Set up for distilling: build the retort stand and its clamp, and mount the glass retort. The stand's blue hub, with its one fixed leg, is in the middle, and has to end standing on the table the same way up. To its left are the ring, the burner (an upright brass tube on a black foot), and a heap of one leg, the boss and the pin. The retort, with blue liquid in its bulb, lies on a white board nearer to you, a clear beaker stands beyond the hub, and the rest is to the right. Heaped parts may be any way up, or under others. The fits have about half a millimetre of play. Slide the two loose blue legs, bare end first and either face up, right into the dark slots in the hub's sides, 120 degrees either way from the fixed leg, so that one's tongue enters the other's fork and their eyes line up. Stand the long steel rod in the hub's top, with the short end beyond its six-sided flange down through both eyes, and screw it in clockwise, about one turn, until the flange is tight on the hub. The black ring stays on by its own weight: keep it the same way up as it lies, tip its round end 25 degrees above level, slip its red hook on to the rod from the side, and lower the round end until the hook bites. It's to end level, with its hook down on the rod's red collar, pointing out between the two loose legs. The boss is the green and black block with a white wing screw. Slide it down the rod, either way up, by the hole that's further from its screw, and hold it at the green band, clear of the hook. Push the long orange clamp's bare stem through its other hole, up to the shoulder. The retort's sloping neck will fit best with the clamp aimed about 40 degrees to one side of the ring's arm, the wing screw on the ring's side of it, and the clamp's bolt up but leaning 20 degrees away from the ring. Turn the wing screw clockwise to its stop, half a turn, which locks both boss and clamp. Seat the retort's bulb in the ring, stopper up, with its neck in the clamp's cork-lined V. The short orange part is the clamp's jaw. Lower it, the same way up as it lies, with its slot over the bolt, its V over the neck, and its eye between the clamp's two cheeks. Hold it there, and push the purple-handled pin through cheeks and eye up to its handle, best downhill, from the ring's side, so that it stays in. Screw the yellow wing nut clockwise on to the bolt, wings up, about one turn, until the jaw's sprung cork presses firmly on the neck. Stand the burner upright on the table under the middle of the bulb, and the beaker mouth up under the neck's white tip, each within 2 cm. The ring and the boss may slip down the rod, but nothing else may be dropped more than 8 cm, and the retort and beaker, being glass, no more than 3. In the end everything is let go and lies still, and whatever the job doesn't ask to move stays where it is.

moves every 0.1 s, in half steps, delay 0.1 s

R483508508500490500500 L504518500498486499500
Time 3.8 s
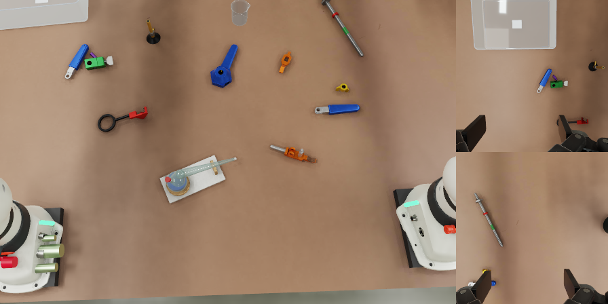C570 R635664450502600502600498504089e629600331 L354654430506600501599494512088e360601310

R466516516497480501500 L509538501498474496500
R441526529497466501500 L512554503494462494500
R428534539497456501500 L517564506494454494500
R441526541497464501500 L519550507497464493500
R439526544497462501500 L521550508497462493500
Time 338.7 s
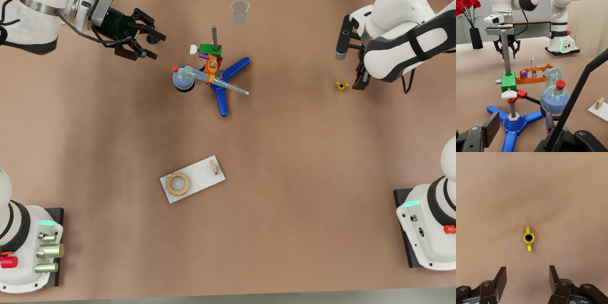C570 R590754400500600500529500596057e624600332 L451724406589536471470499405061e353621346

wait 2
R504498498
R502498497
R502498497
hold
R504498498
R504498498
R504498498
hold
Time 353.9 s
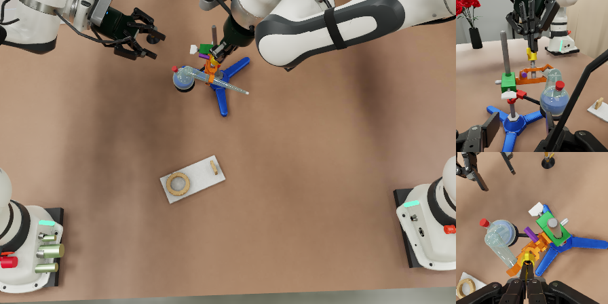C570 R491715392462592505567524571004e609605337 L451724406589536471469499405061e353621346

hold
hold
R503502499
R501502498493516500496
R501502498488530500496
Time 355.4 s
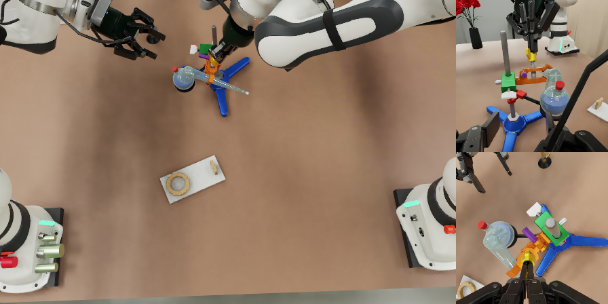C570 R490715392463593506569524568004e608605337 L451724406589536471469499405061e353621346

R502502497
hold
hold
hold
hold
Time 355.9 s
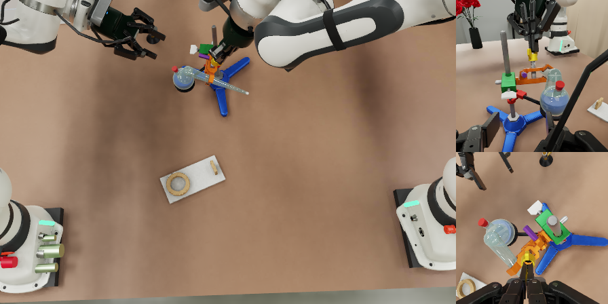C570 R491715392463593505568523569004e608605337 L451724406589536471469499405061e353621346

hold
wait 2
R500502500502494501496
R500502500504488500496
R500504500506482499496
R501506498507478500496
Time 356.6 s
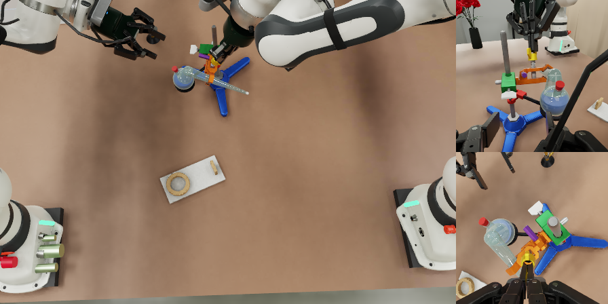C570 R491715392463593505566522572004e609605337 L451724406589536471469499405061e353621346

R500506500504484500496
R500506500503490499496
R498506499494510501496
R497506498490526501496
R498504499494512501496
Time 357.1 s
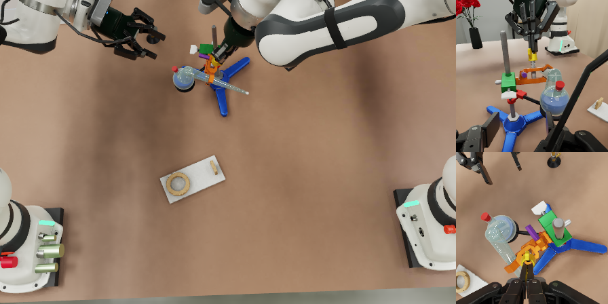C570 R491715392463593504562521576004e609605337 L451724406589536471469499405061e353621346

R498506499503490499496
R498506499504486500496
R498504499503490499496
R498504499
R498504499
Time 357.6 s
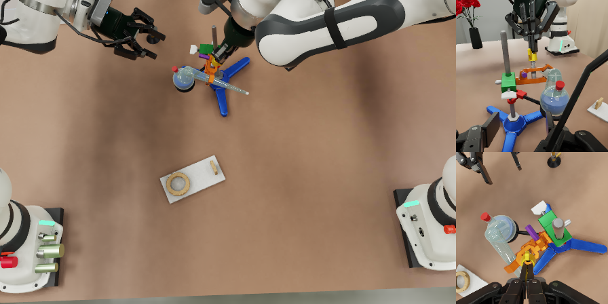C570 R491715392463593504561521577004e609606337 L451724406589536471469499405061e353621346

R498504499
R498504499
R498504499
R498504499
R498504499
R498504499
R498504499
R498504499
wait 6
R501504498
R501504498500502500496
hold
hold
R500504500493518500496
R500504500487532501496
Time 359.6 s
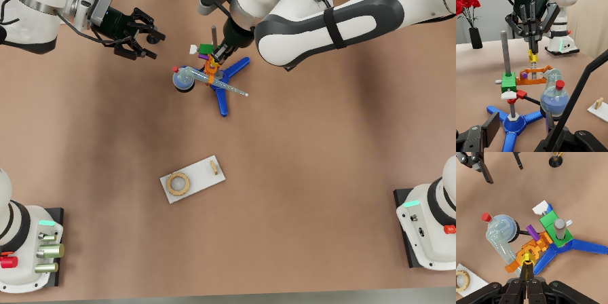C570 R491716392463593504561521577004e609606338 L451724406589536471469499405061e353621346

R500504500494514501496
R503504499504490500496
R504504500504484500496
R504504500504488500496
R504504500503492499496
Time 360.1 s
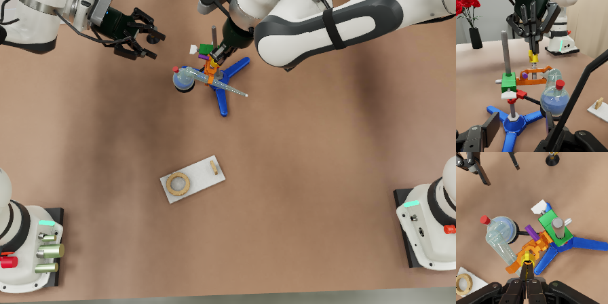C570 R490716391463593504563522574004e608606338 L451724406589536471469499405061e353621346

R504504500
R504504500
R504502500
R504502500
R504502500
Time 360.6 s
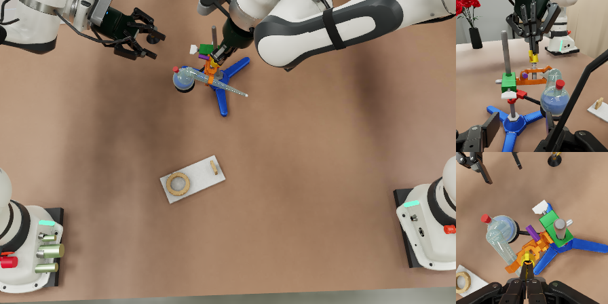C570 R491716391463593504561521576004e608606338 L451724406589536471469499405061e353621346

R504502500
R503502499
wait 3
R500504500501504503496
R500506500502508504496
R498508499503512507496
R498508499503516507496
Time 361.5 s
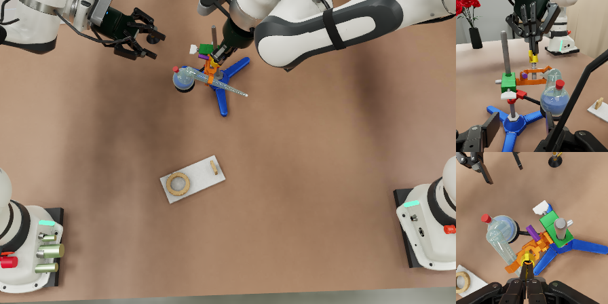C570 R490716392463593504561521576004e608606338 L451724406589536471469499405061e353621346

R499510497503518507496
R501510498504518505496
R498502499504514505514
R498496499505510503511
R498492499503508502510
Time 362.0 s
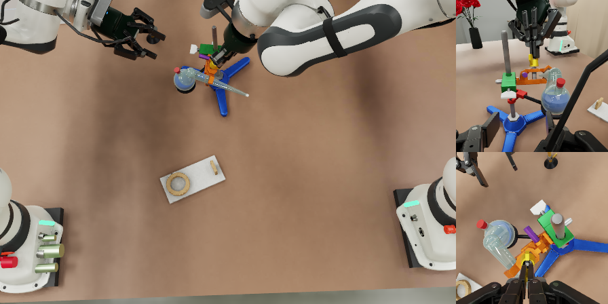C570 R490719391461592507565523573010e608606338 L451724406589536471469499405061e353621346

R494484506505508503500
R490478508507506504500
R491478506505506503500
R497482505504504500500
R501484503
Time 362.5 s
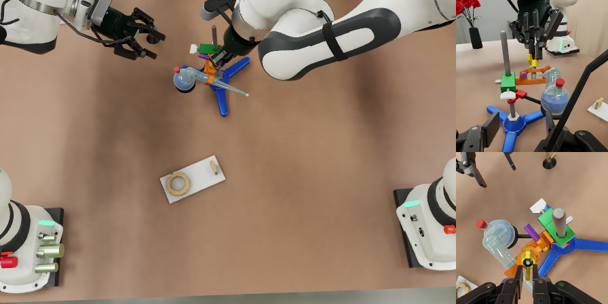C570 R490719391460591508566523571015e608606338 L451724406589536471469499405061e353621346

R503488502
R503494502
R501500503
R500504504
R495506504498500496500
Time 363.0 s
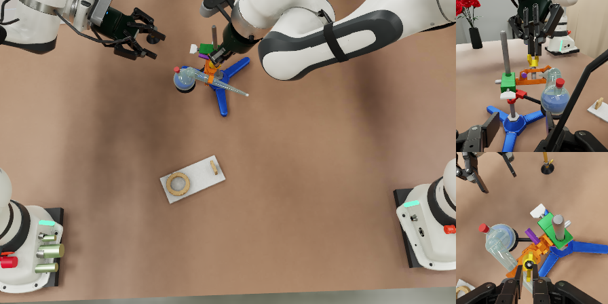C570 R489717392460591511567522571015e608605336 L451724406589536471469499405061e353621346

R491506506
R490504505481538500500
R489506502463574505500
R490506501451604509500
R492506495444618514500
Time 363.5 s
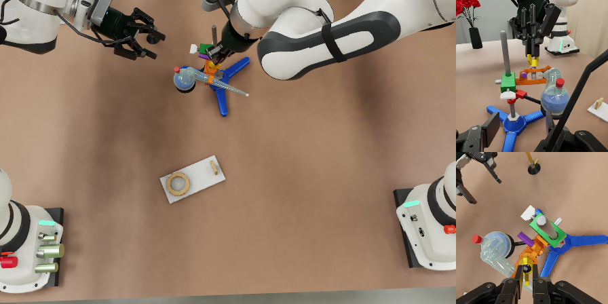C570 R489717393461591512577525558015e607605336 L451724406589536471469499405061e353621346

R493504493441624515500
R495502492441626515500
R497502493441628515500
R498504492441630515500
R499506490442630517500
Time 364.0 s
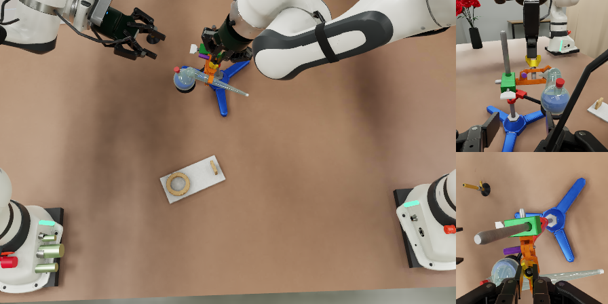C570 R489718393462592512586540468015e605605333 L451724406589536471469499405061e353621346

R500508488442630517500
R501510487442630517500
R503512488442630517500
R503512488442630517500
R501512487442630517500
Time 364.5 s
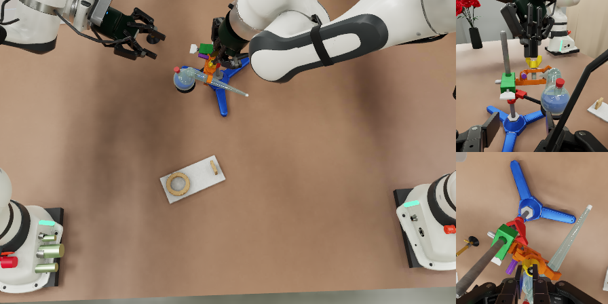C570 R488717393462592512526523406015e603605330 L451724406589536471469499405061e353621346

R505504484456592513500
R506494483474554507500
R510486485485524505500
R513482483489512502500
R513492483490506501500
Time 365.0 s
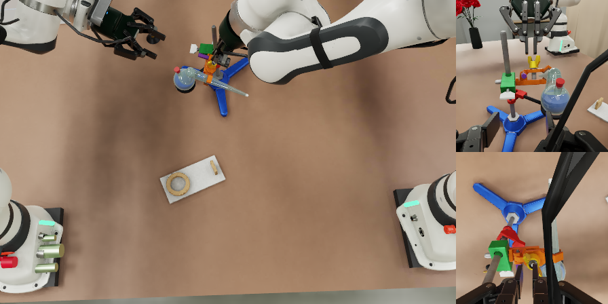C570 R488715393462592513480505402015e603604328 L451724406589536471469499405061e353621346

R513504483491502499500
R512512481492500497500
R511518483492500497500
R508520484492500497500
R508518484492500497500
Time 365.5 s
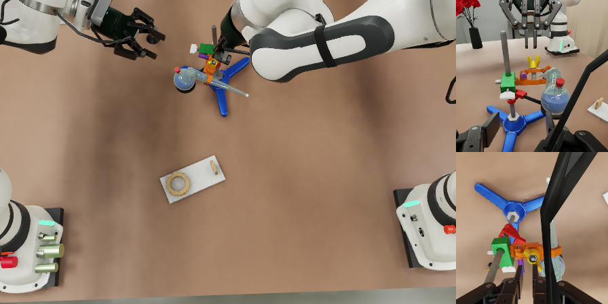C570 R489712392461591513477504403015e604603326 L451724406589536471469499405061e353621346

R506514487510460495500
R502510489530420490500
R500504496544388487500
R500502500549374486500
R499502502554368487500e498502506
